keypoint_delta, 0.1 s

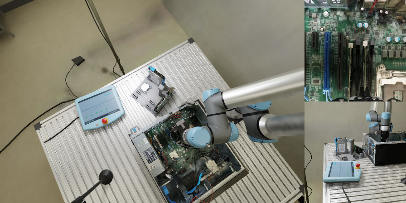R 176 846 -5, 0 100 0, 85 0 53, 2. Camera 896, 0 97 24, 100 0 0

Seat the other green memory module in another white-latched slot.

R500501500504501502496501498
